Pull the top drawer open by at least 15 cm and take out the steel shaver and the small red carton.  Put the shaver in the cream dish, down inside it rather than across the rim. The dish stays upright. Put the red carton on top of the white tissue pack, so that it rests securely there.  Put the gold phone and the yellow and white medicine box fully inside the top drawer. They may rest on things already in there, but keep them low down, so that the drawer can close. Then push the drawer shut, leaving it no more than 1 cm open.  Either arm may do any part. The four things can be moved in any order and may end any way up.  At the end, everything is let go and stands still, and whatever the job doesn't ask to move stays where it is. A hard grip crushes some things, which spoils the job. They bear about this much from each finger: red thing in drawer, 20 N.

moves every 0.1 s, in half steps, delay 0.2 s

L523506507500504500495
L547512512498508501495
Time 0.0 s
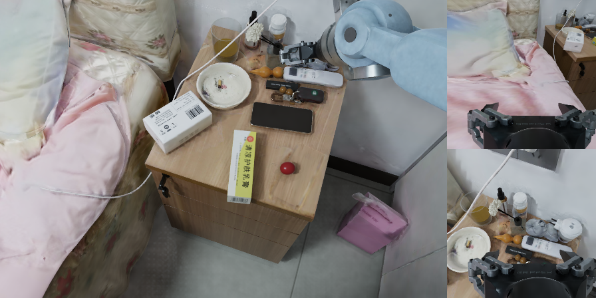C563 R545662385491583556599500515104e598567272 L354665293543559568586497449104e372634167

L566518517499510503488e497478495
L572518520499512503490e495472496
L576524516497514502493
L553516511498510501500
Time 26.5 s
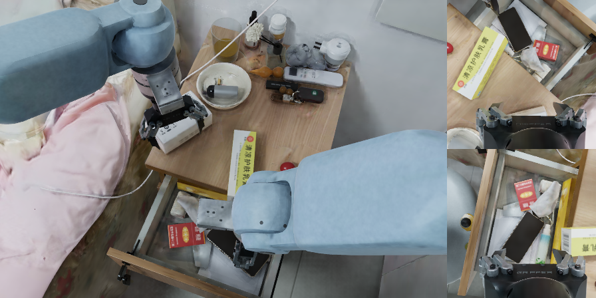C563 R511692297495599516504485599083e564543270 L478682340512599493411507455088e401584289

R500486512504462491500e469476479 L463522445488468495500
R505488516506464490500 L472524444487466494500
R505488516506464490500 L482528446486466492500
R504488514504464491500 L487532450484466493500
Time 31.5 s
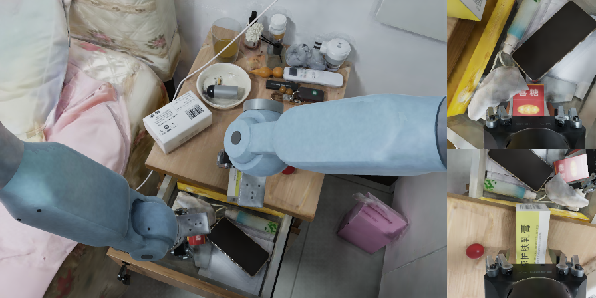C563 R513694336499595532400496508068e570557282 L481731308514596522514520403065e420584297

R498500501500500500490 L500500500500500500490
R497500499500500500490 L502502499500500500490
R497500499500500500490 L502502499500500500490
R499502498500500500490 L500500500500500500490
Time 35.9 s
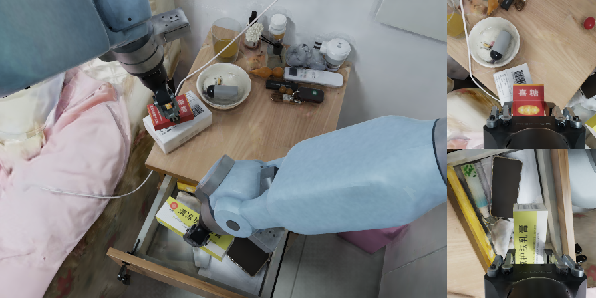C563 R487696301472595513448496415045e567556283 L474674358516598507536501407053e430554281

R484534496 L501500518
R489528497 L499498514
R494516501e514536520 L499498510
R498514504e523538516 L499500503e494508506
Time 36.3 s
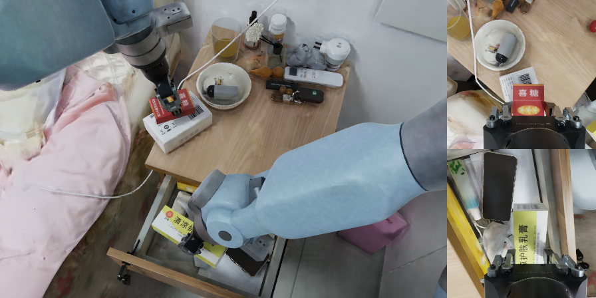C563 R484704299471595512448495415045e566564289 L475674362516598507536501407053e431555283

R495512503 Le493506504
R498512504
R497510506
R499510505e515528510
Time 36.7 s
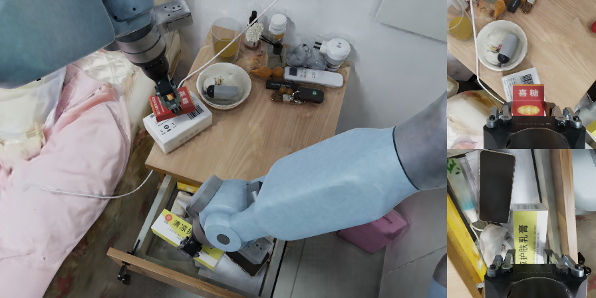C563 R483707299471595512448495415045e567569292 L475674362516598507536501407053e431556284

R500510504e520532511
R498510504
R498506504
R499500505
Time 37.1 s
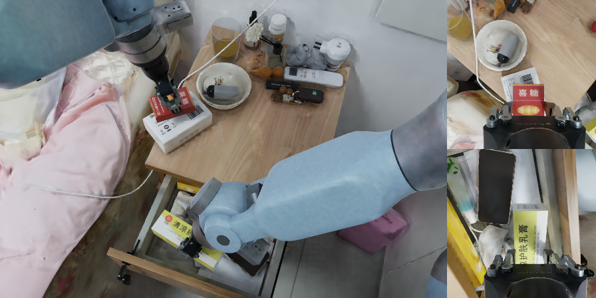C563 R483710299471595512448495415045e569574294 L475674362516598507536501407053e431556284

R499498505e507508500
R499498505e507508500
R500498504
R501496506
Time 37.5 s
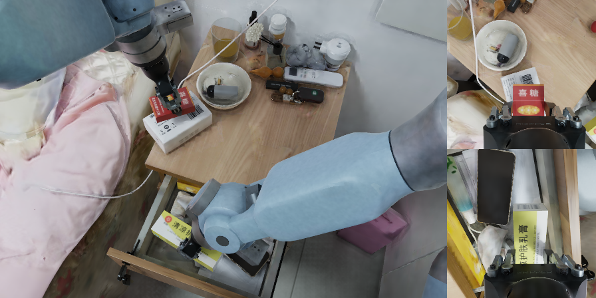C563 R483710299471595512448495415045e570575294 L475674362516598507536501407053e431556284

R501496506
R500498504
hold
hold
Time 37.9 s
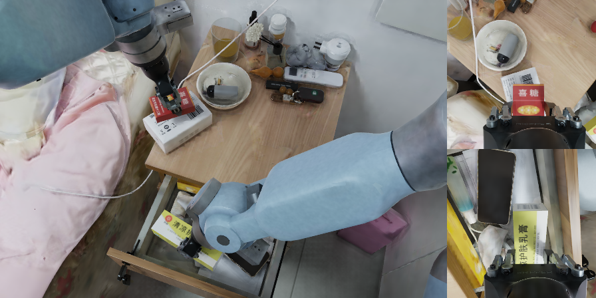C563 R483710299471595512447495415045e570576294 L475674362516598507536501407053e431556284

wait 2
R500510500 L500504500
R500520500 L500510500498500501500
R499540498 L500522500
R498552497 L500532500
R500556496500502500500e499558522 L501534502
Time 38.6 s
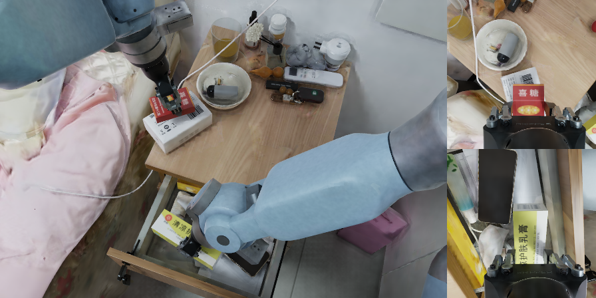C563 R483713300471595513448496415045e570579296 L475676362516599507536500407053e431557284

R501554497e504560519 L502532499
R499544494 L502528499497502499500
R498536497 L501522497
R499526498 L500516500
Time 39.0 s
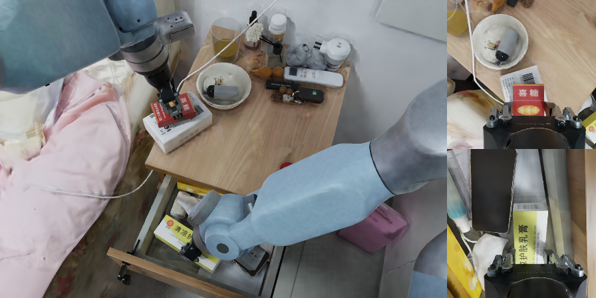C563 R483723300471595514447496415045e569588299 L475681362516599506536500407053e431560286

R501520497e509530504 L501510502
R499512498498500501516e513524502 L501506502500500500519e491508505
R500506496498502501516 L501504502500500500519e490506503
R499500498500500500512 L501502502500500500515
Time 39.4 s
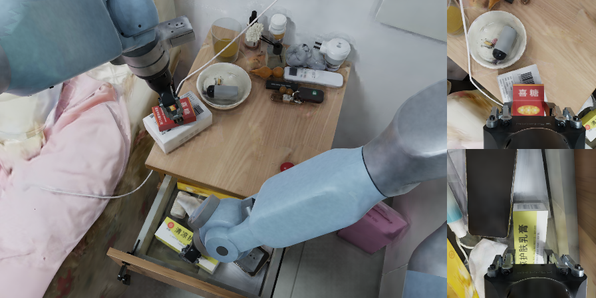C563 R483727300471595513447496415048e569592300 L475684362516599505535499406057e431561288

R500500496 L500502500500500500505
R499500494 L499500503
R499502494
R498502497
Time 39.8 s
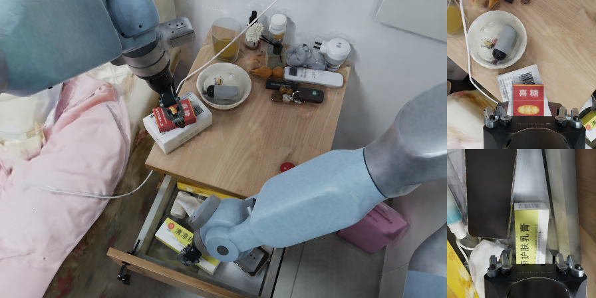C563 R483727300471595514447496416059e569593300 L475684362516599505535499406071e430562288

R500484496 L495478496
R501468497 L490456494
R501442502 L479448480503500498500
R504428502 L472456461504498495500
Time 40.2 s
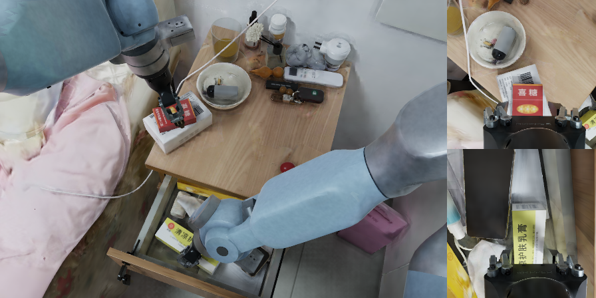C563 R483724299471595513447496416059e570590299 L475680361516599505535499406071e428560286

R502432503 L473468451
R509438504 L477492444501498495495
R517438502 L477512437504498491495
R521434504 L473524426502496492490
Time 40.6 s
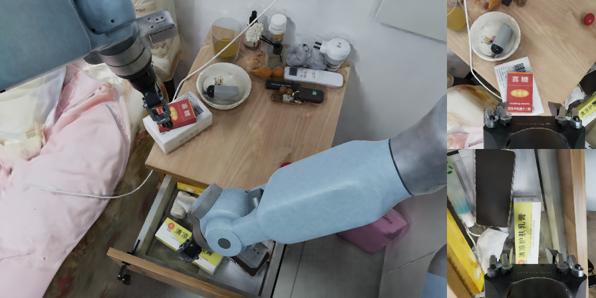C563 R484711299471595513447495416059e575581295 L470674354519598508537501407071e421553278

R513454502 L482516446501498495493e477480469
R524458505500502496509 L484514445501498495490e483478466
R539456500497502490509e508442463 L475516441503496494491
R544448509499500491507e508430454 L471522427502496492493
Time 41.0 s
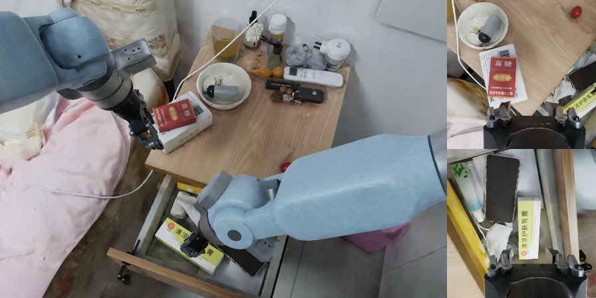C563 R488702299473595512446495416062e580573289 L466677343524596511539501408060e411550271

R535466508502500492500 L482516446501498495500
R538470506500502493507 L485516446501498495492
R548468502499502491507 L480516442502498492495e464494463
R552462506499502491505e503440450 L474522427501496490494e451498457
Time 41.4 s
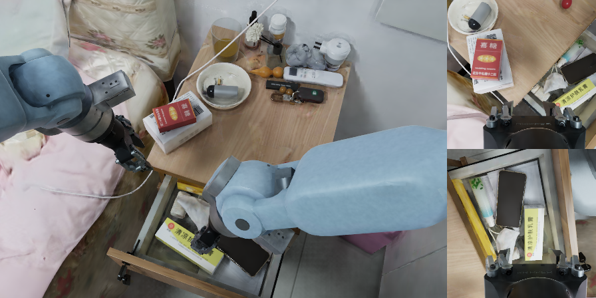C563 R494694300477597512446498416069e581564282 L462681333528595513541501409053e404548265

R536474502499500494500e483440459 L481516448501498495500
R529482506501500495500 L483516447501498495495
R525488504501500495500 L478516443505496493492
R524486502e484464472 L474522427504496491493
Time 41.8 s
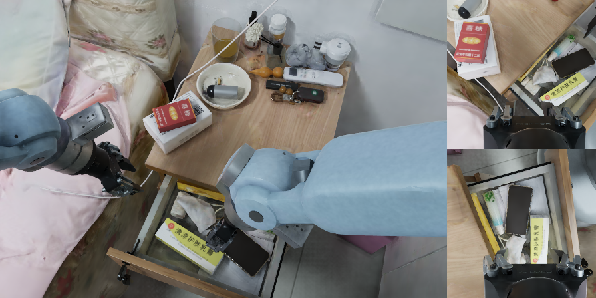C563 R502688300482598511445499416075e582555275 L457684322533593516542500409047e396549258

R515488503501502497500e470458473 L485514446500498493495
R511494507 L484516449500496493490e452522461
R504500502 L478520446504496491491e440530449
R503500501e473478490 L477528430503496489494
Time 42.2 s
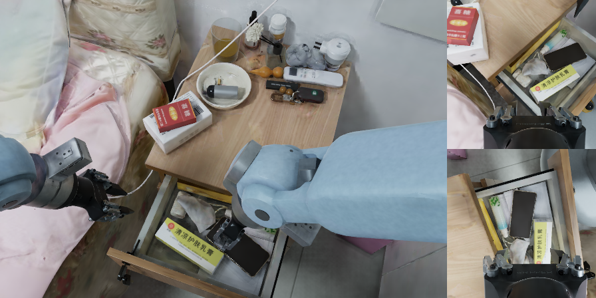C563 R505686300484598512445501417075e579549270 L452688311537591520544501410037e386551249

Re465472488 L485518451502496492500
R506500503 L482520453501496495490
L473526451503496494495
L471534438502494492490e463528452
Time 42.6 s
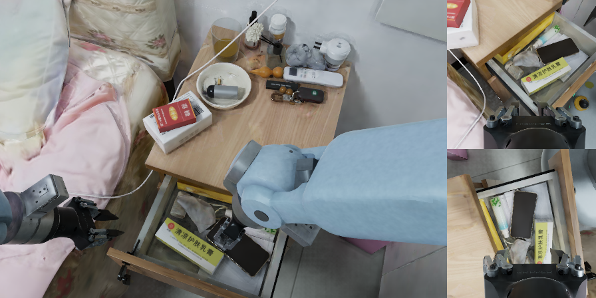C563 R506686301484598512445501417075e575546269 L448693301542588523546501411029e377556240

Re472480491 L480524458501494495492e474520467
Re469478490 L484528461502494492490
L477538460505496493490
L472548449502494492491
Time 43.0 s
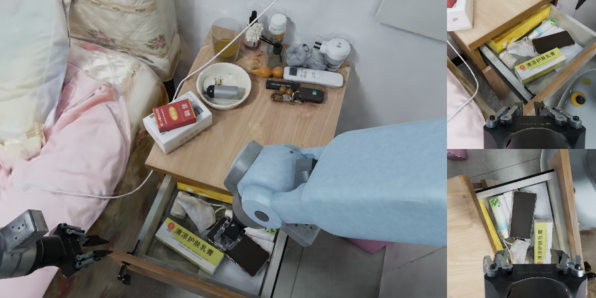C563 R506686301485598512445501417075e574545268 L444698292546585526549501413018e372560234

L481534463501494495493
L497534479498496497494
L510536494499498498495
L512534500499498498495
